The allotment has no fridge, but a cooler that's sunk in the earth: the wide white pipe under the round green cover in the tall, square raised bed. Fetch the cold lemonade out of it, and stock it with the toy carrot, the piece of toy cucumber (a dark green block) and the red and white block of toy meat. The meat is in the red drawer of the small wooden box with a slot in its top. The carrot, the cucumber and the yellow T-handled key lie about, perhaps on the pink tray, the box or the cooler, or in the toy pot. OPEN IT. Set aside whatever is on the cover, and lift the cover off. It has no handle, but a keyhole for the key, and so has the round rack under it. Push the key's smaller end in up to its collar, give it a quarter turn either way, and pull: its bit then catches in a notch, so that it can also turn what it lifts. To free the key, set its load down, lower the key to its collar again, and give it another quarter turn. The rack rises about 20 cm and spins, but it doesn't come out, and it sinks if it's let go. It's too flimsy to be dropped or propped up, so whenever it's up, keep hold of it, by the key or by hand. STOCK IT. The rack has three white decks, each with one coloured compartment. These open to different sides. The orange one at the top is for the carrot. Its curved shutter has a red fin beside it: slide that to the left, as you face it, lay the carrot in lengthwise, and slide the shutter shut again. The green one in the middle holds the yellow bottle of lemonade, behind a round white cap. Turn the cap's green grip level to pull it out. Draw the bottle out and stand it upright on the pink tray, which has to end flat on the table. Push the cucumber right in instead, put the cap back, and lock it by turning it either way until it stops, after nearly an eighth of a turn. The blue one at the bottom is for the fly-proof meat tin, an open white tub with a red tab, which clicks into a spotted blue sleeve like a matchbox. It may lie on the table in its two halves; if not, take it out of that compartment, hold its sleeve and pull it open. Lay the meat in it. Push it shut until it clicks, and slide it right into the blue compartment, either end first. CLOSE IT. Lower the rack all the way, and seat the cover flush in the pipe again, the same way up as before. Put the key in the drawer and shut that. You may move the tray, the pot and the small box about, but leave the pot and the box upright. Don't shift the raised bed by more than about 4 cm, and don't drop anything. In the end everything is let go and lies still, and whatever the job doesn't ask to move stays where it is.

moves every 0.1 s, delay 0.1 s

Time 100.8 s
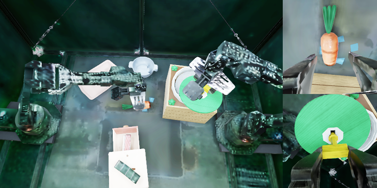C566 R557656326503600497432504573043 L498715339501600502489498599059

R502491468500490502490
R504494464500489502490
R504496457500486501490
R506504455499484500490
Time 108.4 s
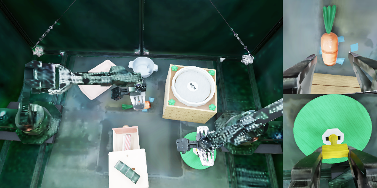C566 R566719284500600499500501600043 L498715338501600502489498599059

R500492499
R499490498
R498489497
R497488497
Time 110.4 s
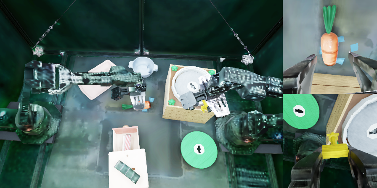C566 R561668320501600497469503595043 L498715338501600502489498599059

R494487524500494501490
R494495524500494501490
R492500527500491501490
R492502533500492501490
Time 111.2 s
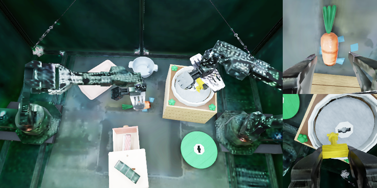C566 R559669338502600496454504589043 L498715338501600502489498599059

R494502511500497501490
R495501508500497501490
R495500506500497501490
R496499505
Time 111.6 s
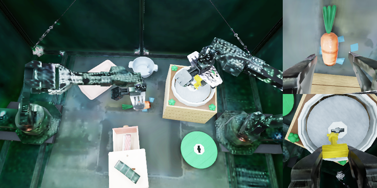C566 R558671343502600496451504587043 L498715338501600502489498599059

R496498505
R495499504500498502490
R495500505500497502490
R496498503
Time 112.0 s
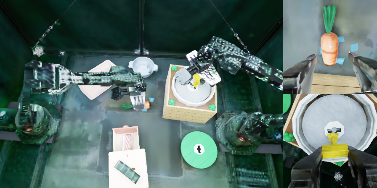C566 R558673345502600496449504586043 L498715338501600502489498599059

R497497500
R497496498
R497496498
R497497498
R497497498
R497497498
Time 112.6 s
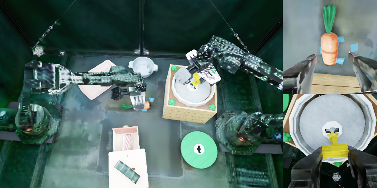C566 R558673346501600496448504586043 L498715338501600502489498599059

R498497499
R499497499
R499498499
hold
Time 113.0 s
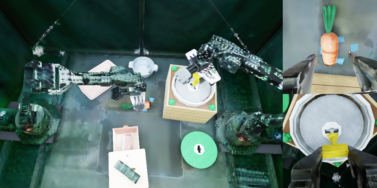C566 R557672346500600496448503586043 L498715338501600502489498599059

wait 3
R500500499
R500502499
R499504498500499499490
R499505498
R499505498
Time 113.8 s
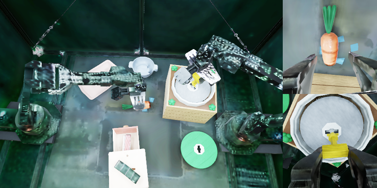C566 R557672345500600496447503585043 L498715338501600502489498599059

R500506499500499499490
R502506499
R502506499
R503505498
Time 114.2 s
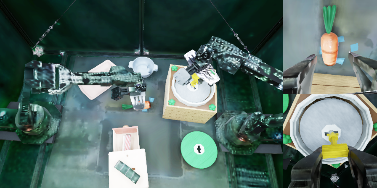C566 R556672345500600497447502584043 L498715338501600502489498599059

R503504499
R503504500
R502503500
R502502500
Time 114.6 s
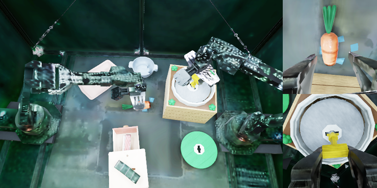C566 R556673345500600497446503584043 L498715338501600502489498599059

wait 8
R500500500
R500502500
R500503500
R500504501
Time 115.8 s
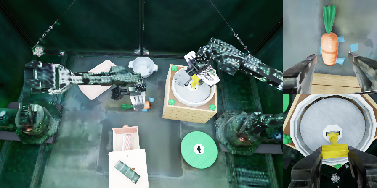C566 R557674345501600496446503584043 L498715338501600502489498599059

R500504500
R500504500
R500504500
R500504500
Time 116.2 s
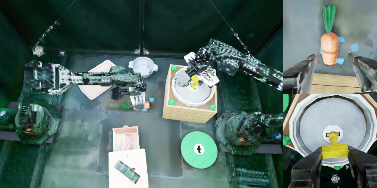C566 R557675345501600496446503584043 L498715338501600502489498599059

R500505500
R500504500
R500503500
R500503500
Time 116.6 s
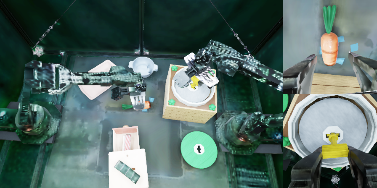C566 R557676345501600497446503584043 L498715338501600502489498599059

R500502500
hold
hold
hold
R500501500 L502497500500502499468
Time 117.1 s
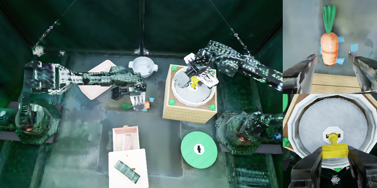C566 R557677345501600497446503584043 L498715338501600502489498599059

R500502500 L504494501501505497468
R500504500 L508489500502511494480
R499505500 L510482501502515492500
R500505500 L512478500503518490500
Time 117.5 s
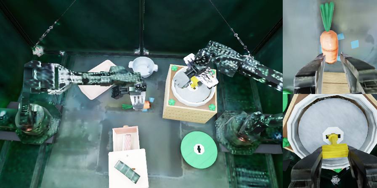C566 R557677345501600496446503584043 L500714339504600502497498600028

R500504500 L512478500504519490500
R500502499 L512479499505520489500
L510479500505519490500
L510480499506520489500
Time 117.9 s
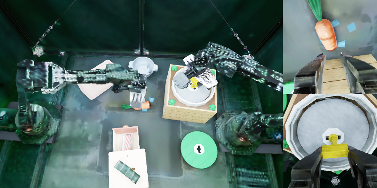C566 R557679345501600496446503584043 L503707339516599504521493598028

L509480498507520490500
R500500499500511500490 L508481499508519490500
R500500500501521500490 L508483498508519490500
R500500500501534500490 L508484499509519490500
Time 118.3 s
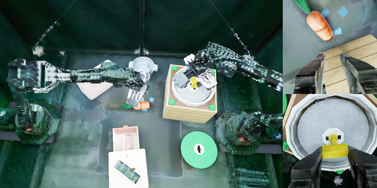C566 R557679345501600497454503589043 L506702339528596505542483589028

R500500500501541500490 L507484500509519490500
R499499499500545500490 L507485499510519490500
R500499500500545500490 L506485500510519490500
R499500500500546500490 L506486499511519491500
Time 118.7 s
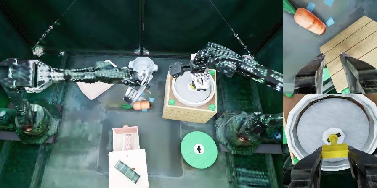C566 R557679345500600498505502600043 L508698339541591507559468574028

R499500500500546500490 L506486498512518491500
R499499500500546500490 L505487499512518491500
R499499499500546500490 L504488499513518491500
R499500499500540500490 L505487500513517491500
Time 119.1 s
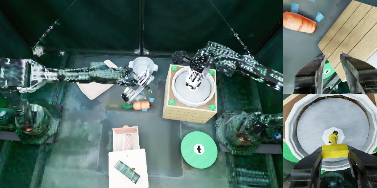C566 R557679345499600499561501579043 L510694338551585508570453554028

R498500499500532500490 L505487500514517491500
R499499499500518500490 L505487499515516491500
R499499499499507500490 L504488499515516491500
R498497498 L504489498516517492500
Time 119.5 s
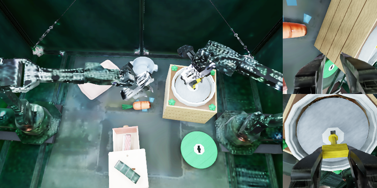C566 R557679345499600500584500554043 L511691338562578509573439531028

R498495499 L505488499516516491500
R498489499 L504488499517515491500
R499483498 L504490498517515492500
R498473498 L504488499518514492500
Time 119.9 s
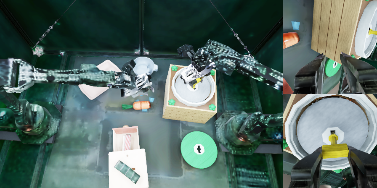C566 R557678345500600499585500553043 L512688338571570511570428505028

R498465498 L505487499518514491500
R498458498 L504489499518514492500
R498454498 L505488499519513492500
R499466498 L503491500512508494500
